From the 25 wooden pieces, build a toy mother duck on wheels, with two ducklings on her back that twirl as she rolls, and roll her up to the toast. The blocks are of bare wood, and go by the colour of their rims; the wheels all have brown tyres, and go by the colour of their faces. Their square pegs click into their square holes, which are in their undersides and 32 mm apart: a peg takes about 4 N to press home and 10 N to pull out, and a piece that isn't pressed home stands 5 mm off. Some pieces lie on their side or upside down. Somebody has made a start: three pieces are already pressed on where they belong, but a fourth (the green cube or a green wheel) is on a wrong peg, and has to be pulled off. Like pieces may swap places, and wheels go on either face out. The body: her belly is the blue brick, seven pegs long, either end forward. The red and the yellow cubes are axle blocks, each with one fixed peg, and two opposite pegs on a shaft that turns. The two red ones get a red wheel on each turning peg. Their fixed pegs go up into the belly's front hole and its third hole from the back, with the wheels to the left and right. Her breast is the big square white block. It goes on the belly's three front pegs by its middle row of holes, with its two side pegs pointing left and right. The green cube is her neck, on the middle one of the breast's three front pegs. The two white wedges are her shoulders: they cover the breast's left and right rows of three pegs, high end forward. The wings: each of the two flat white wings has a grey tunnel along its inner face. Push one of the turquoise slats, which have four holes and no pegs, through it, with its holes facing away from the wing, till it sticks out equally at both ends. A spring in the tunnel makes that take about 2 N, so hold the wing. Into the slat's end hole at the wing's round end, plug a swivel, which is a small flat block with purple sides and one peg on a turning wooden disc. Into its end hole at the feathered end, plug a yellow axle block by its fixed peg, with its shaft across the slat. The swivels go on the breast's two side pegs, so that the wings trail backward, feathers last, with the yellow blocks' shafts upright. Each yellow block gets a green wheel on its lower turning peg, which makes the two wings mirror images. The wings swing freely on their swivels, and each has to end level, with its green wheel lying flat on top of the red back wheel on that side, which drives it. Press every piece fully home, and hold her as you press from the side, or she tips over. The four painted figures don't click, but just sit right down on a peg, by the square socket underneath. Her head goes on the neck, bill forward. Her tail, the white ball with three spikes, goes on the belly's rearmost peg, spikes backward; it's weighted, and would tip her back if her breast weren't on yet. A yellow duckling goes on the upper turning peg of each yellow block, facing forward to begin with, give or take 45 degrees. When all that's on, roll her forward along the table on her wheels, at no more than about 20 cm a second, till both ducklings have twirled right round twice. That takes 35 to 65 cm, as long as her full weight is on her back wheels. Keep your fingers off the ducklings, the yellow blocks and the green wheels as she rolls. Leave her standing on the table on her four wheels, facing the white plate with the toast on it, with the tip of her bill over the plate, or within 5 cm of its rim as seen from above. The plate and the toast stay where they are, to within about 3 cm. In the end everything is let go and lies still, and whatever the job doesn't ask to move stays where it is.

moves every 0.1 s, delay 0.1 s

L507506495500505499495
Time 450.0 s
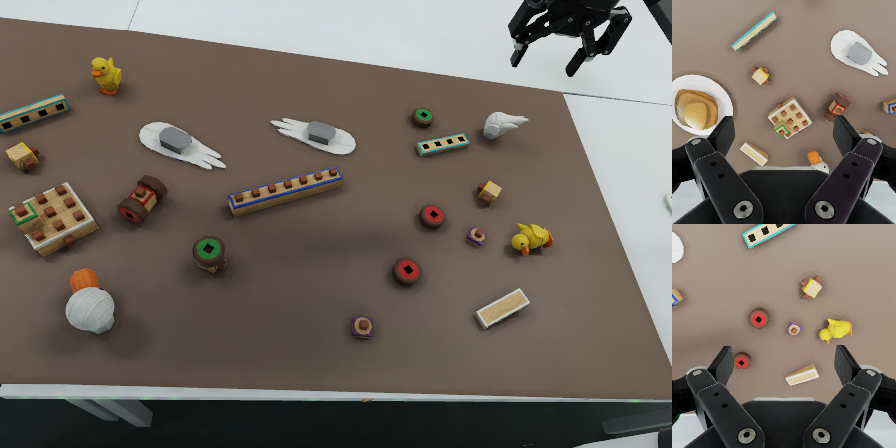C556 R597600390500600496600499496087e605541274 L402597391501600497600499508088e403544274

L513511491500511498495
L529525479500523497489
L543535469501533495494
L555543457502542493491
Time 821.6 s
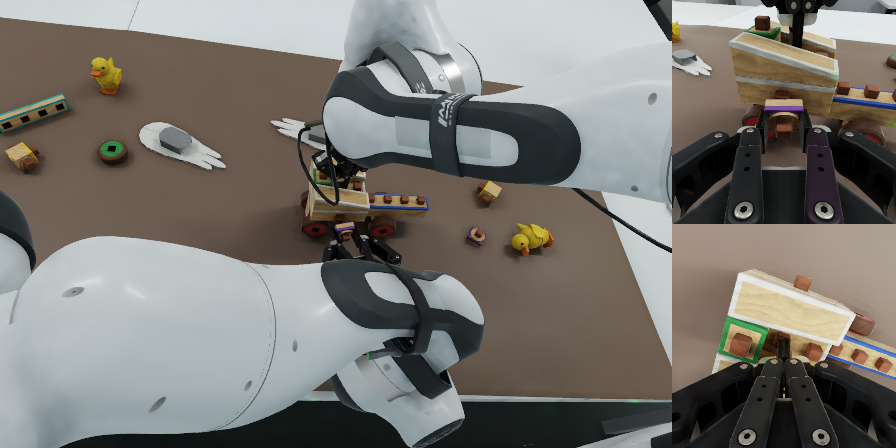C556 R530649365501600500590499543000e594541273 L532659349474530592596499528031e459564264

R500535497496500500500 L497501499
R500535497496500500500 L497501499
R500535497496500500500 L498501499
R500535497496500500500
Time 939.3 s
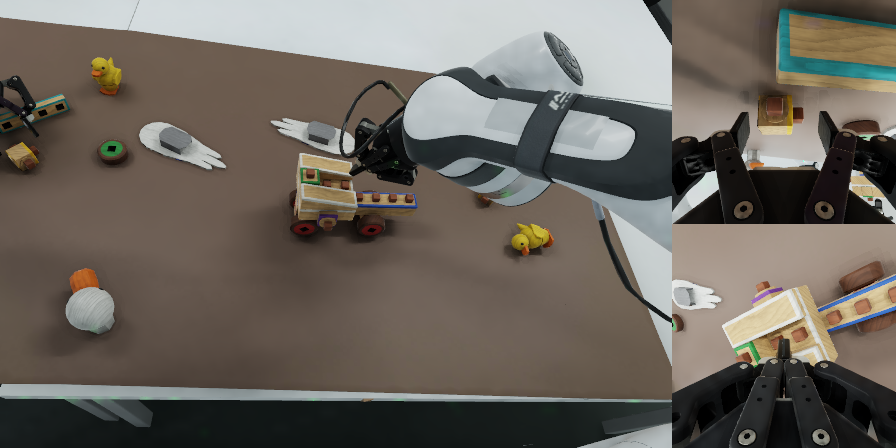C556 R532640366455587521579550465000e603538253 L388674385553570453566500575065e391578316

L507508490
L506505491
L506504491
L506503491
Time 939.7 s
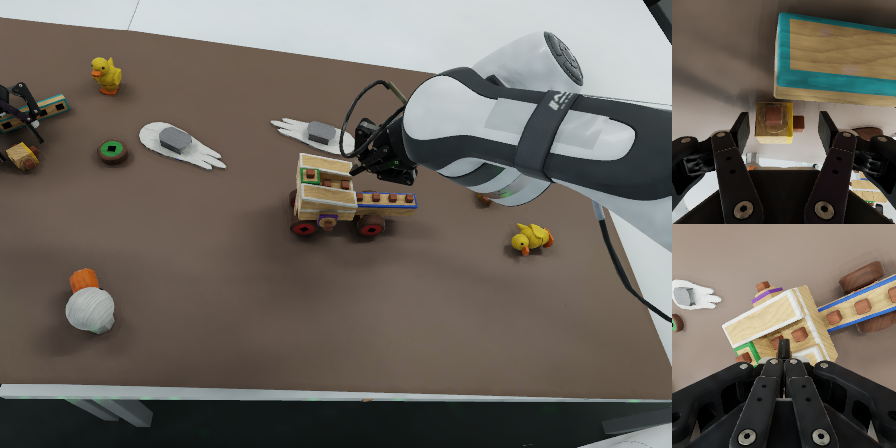C556 R532640366455587521579550465000e603538253 L389676384553570453566501575065e392578317

L506503491
L506501491
L506500491
L505498492
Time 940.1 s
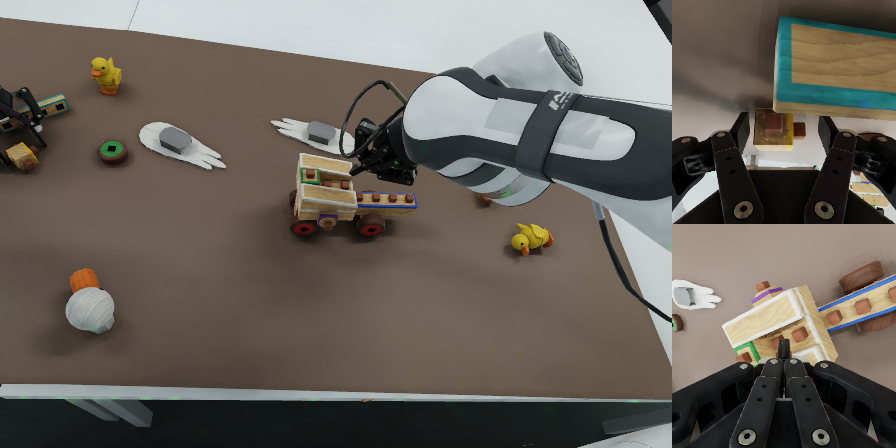C556 R532640366455587521579550465000e603538253 L390678384553570452566501575065e393578317

L504497493
L504496493
L504496493
L504496493
L504496493
L504496494501500500460
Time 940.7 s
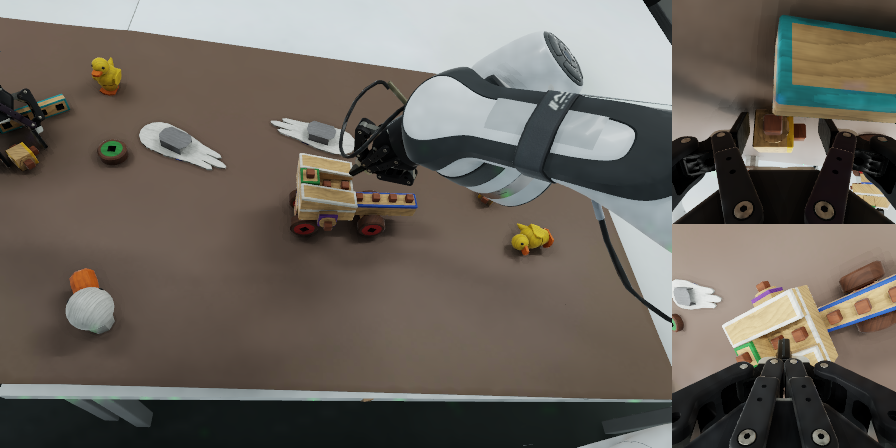C556 R532640366455587521579550465000e603538253 L390678383553570452566501575065e393577316

L503497495501500500460
L502497497501500500460
L500498498500500500460
L499500499500501500460
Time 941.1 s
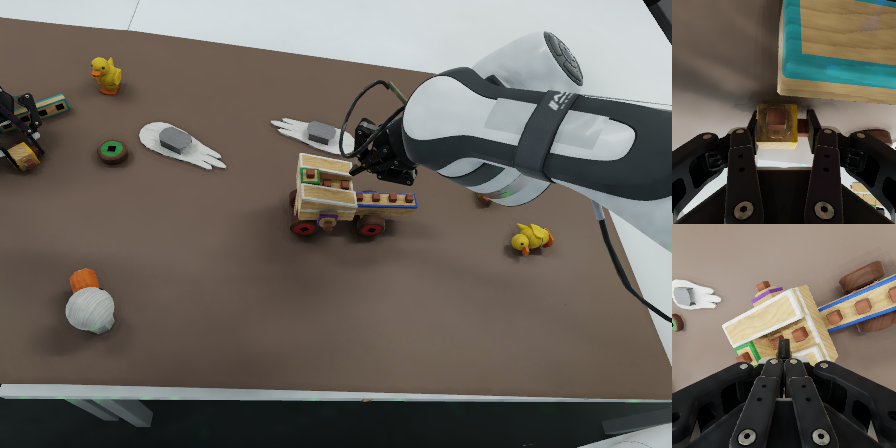C556 R532640366455587521579550465000e603538253 L391677382554570453565501576044e394575315

L498501501500501500460
L498502501500501500460
L498502501
L498502501
L498502501
L498502502
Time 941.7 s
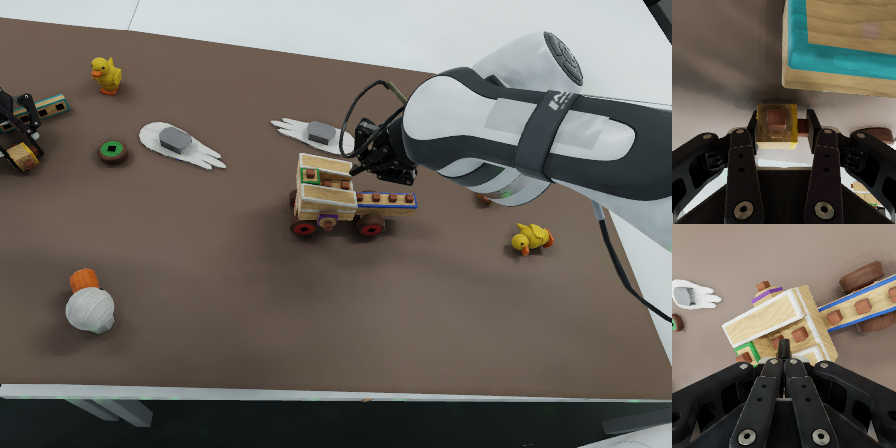C556 R532640366455587521579550465000e603538253 L391677381553570453566501576044e394575315

L499501502
L499501502
L499501502
L499501502
L499501502
L499501502
hold
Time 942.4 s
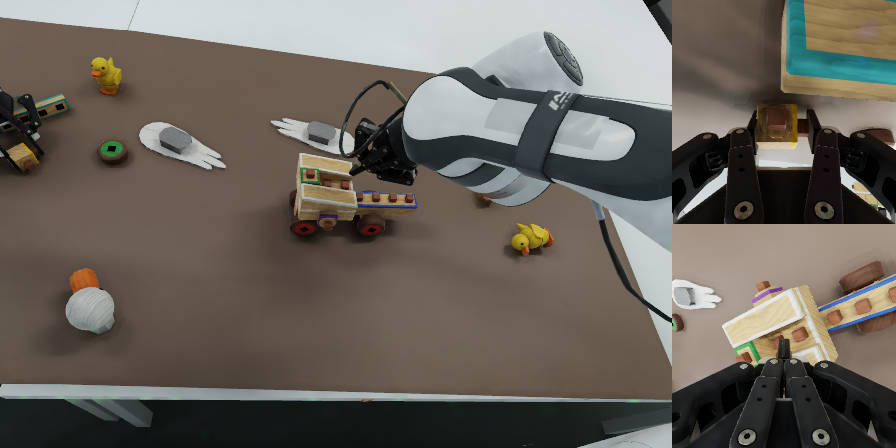C556 R532640366455587521579550465000e603538253 L391678382553570453566501575044e394575315

hold
hold
hold
hold
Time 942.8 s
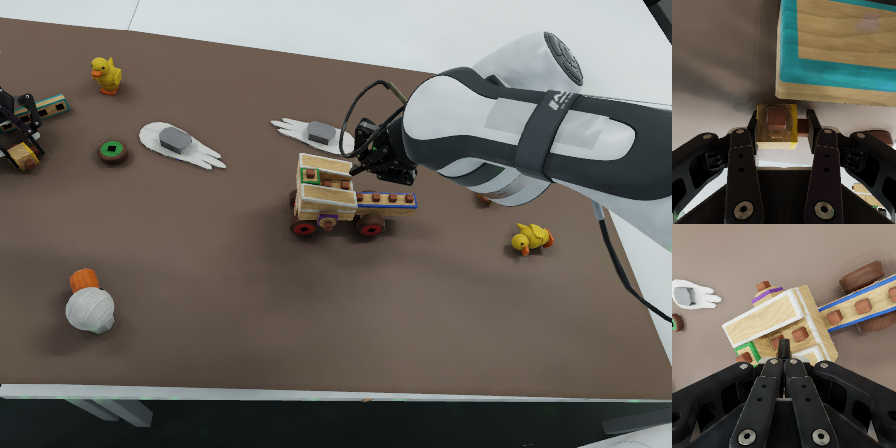C556 R532640366454587521579550465000e603538253 L391678382553571453566501575044e394576315

hold
L500495499
L500492499
L504480501504504497490
L509470502509509495490
L521460504520520488490
L531452504529529482490
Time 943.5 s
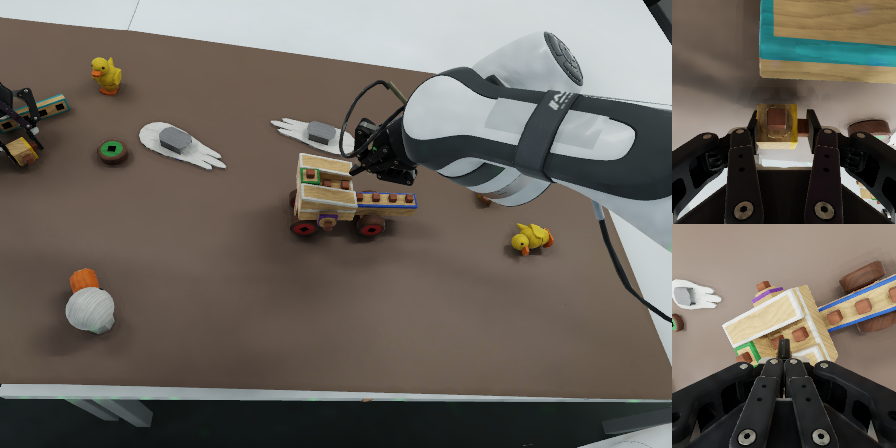C556 R532640366454587521579550465000e603538253 L392673384553572454572491569044e394574314

L537457502536536478490
L539467499541540476490
L536482497543542476490
L534492495544543477490
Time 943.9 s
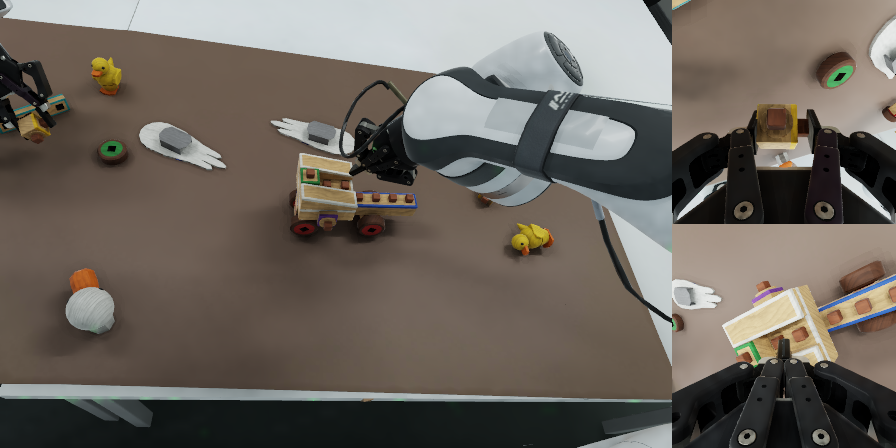C556 R532640366454587521579550465000e603538253 L402662388553576461585453523044e395566308

L532497494545544478490
L531498495545544479490
L532497495545545481490
L533496496545545482490
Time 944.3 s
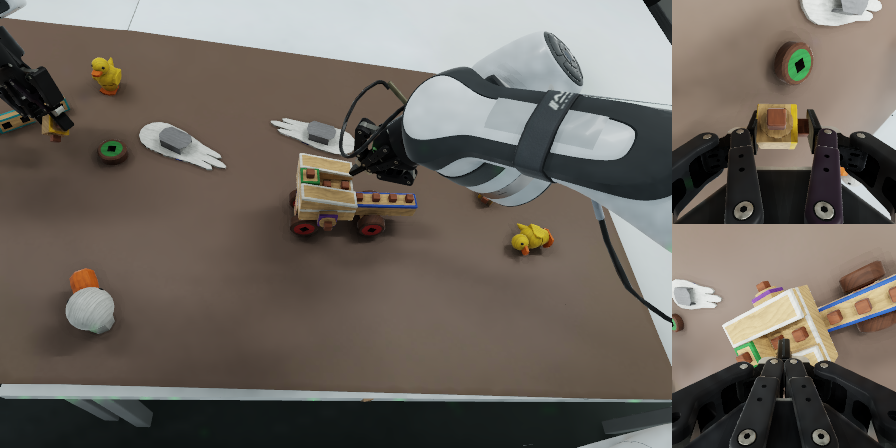C556 R532640366454587521579550465000e603538253 L409663389553580471568440457044e396560302

L540495498545545483490
L545494499545544484490
L546494500538536486490
L543494499532529489490
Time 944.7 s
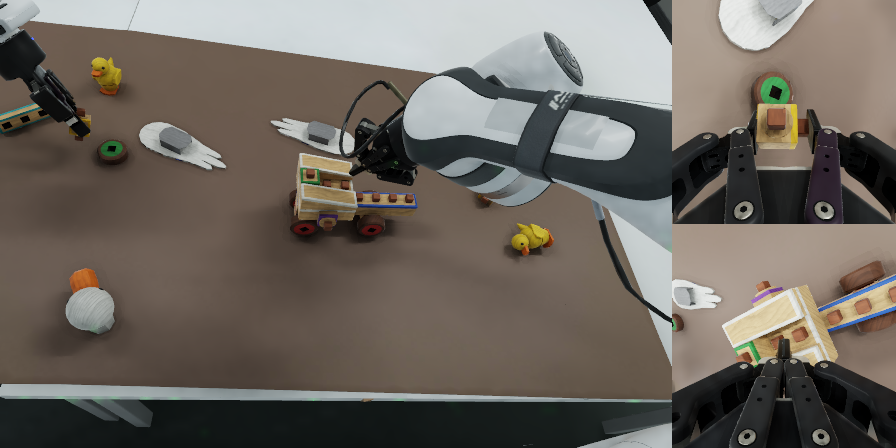C556 R532640366454587521579550465000e603538253 L420663392553583480525463411044e398557298

L531497497521517492490
L520499495513508494490
L512506495507501496490
L508511495504498496490
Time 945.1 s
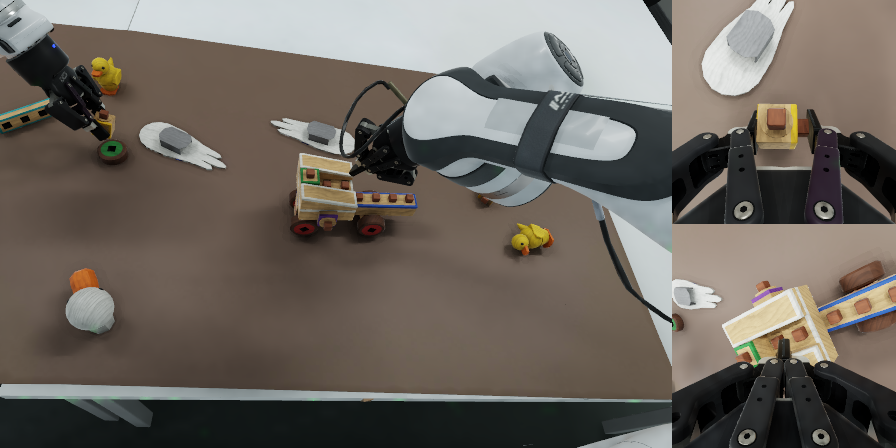C556 R532640366454587521579550465000e603538253 L426664392553583484507477403044e399555296

L508511495503497496490
L508510496502496496490
L508507498502496497490
L508504499502496497490
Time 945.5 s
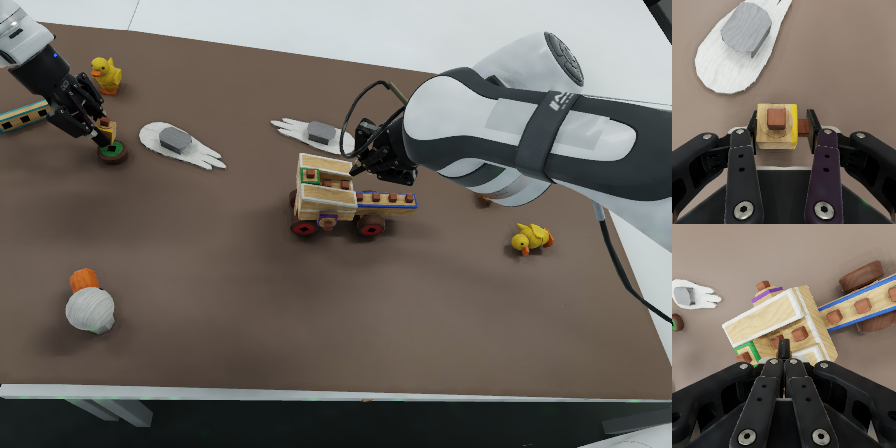C556 R532640366454587521579550465000e603538253 L425667391553583484507477403044e399555296

L508501500502496497490
L508500500502497497490
L508500500502497497490
L509500500502497497490
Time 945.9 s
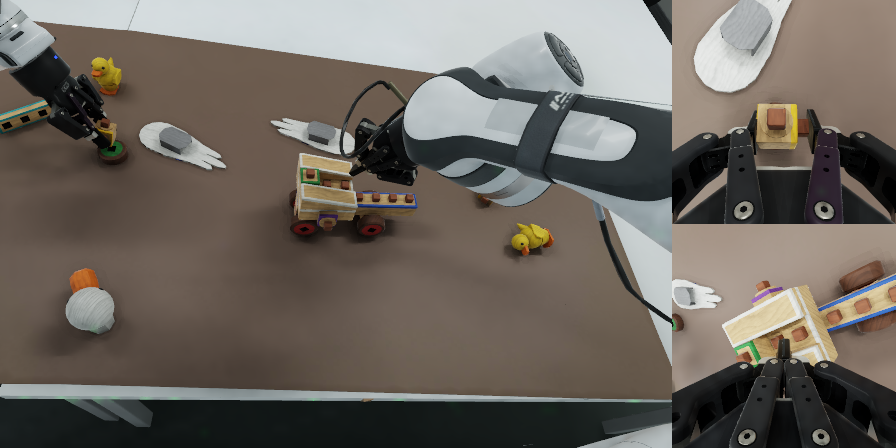C556 R532640366454587521579550465000e603538253 L426667391553583485507478403044e399555296

L507500499502497497490
L504499498501498498490
L501498497
L500496497
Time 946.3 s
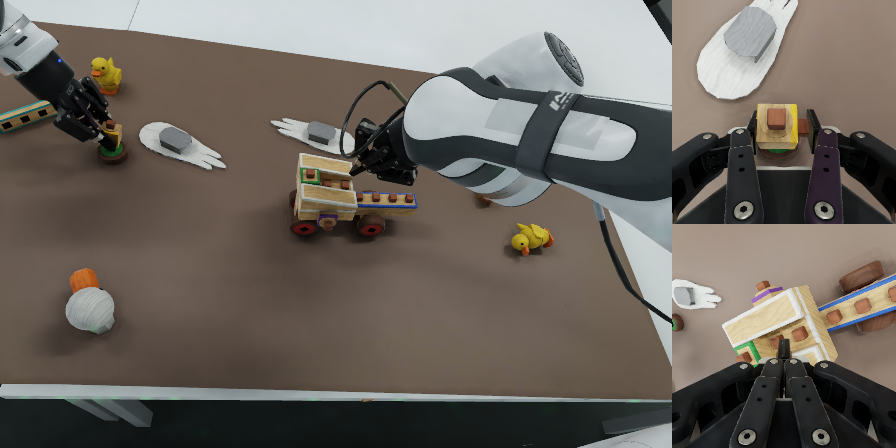C556 R532640366454587521579550465000e603538253 L428669391556582487509478403044e399555296

L500495498
L500496498
L500498499
hold
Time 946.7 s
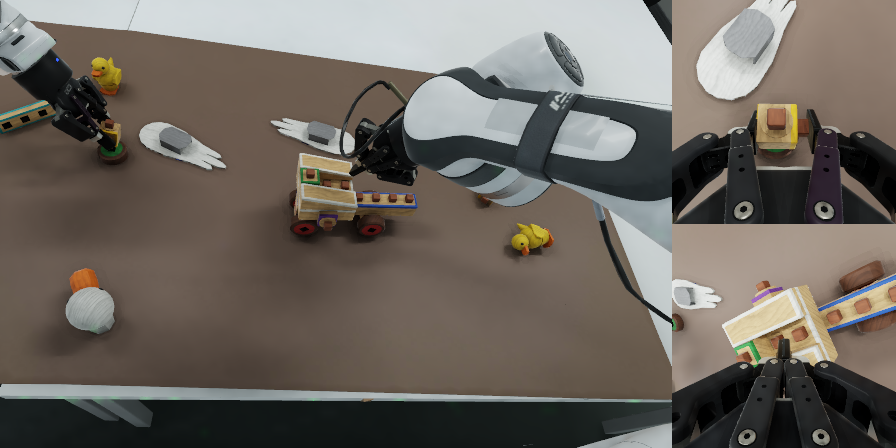C556 R532640366454587521579550465000e603538253 L428667391556582487509479403044e399555295

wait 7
L500503501
L501505501
L501508501
L501509501
L501511502
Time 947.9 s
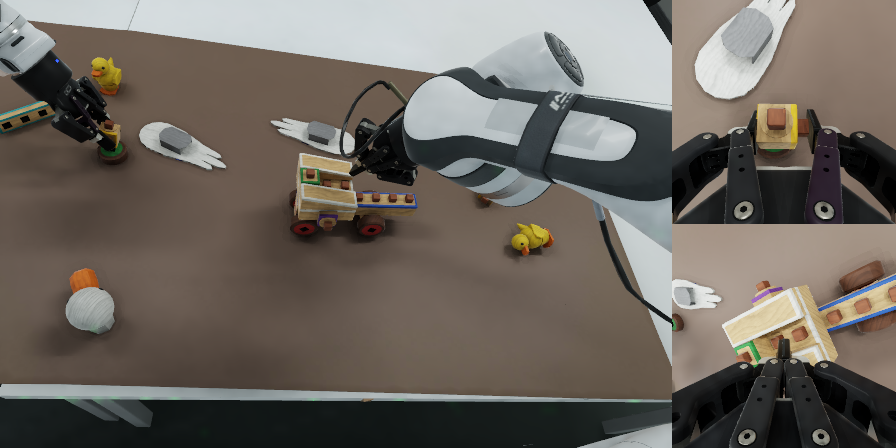C556 R532640366454587521579550465000e603538253 L427668390556582487509479403044e399554295

L501511502
L501509502
L501507502
L501506502
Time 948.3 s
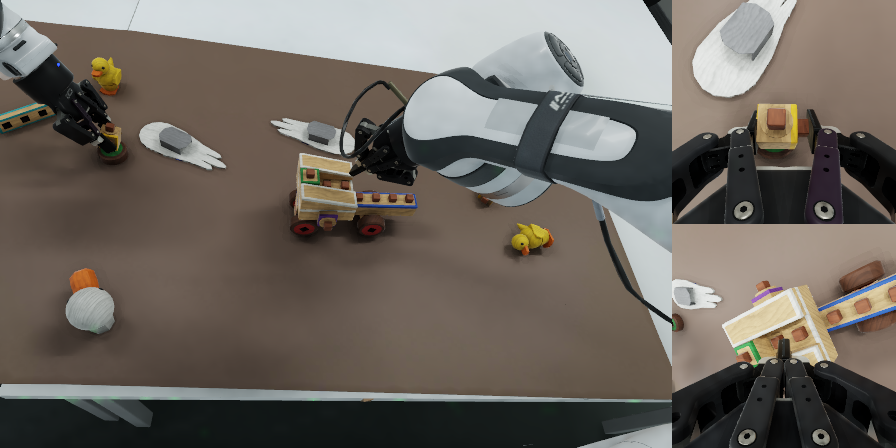C556 R532640366454587521579550465000e603538253 L428669391556582488509479403044e399555295

L501506502
L501506502
L501506502
L500506502
L500506501
L502506504502500498490
L504505506504500496490
L503505505506500495490
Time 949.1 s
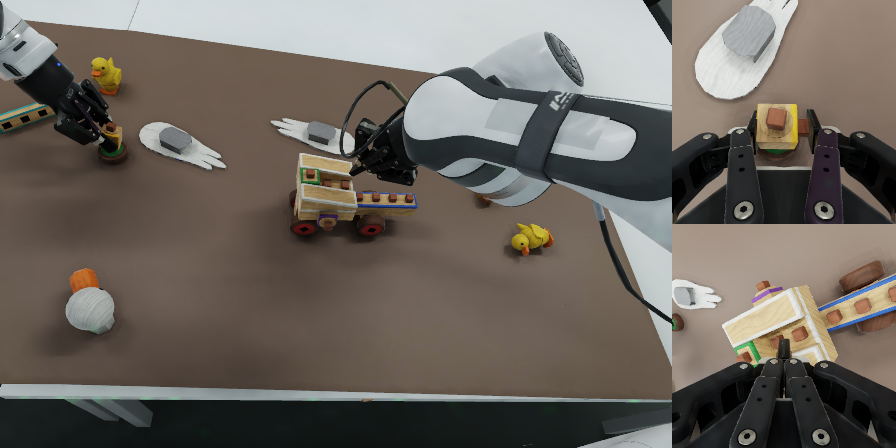C556 R532640366454587521579550465000e603538253 L428669392558581489509481402044e399555296

L502505503508500494490
L500503500508500494490
L499503497509500494490
L498503495509500494490
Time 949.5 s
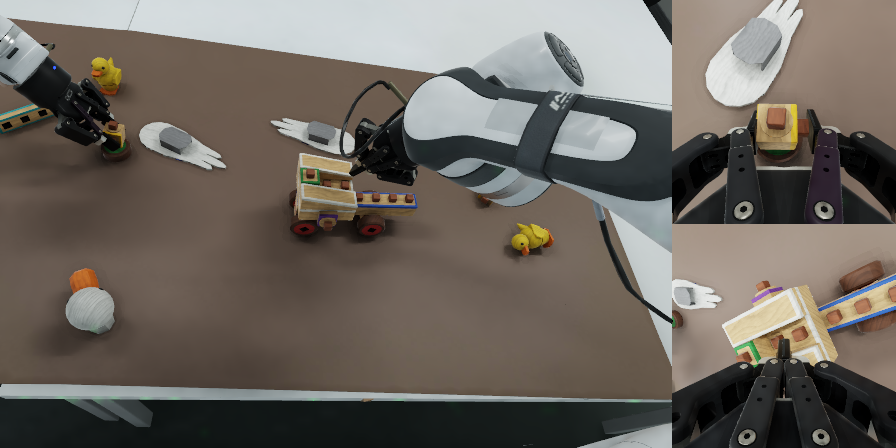C556 R532640366454587521579550465000e603538253 L429670393564577495507488401044e398555295

L498503494509500495490
L497503493509499495490
L497502492509499495490
L498501492507500497490
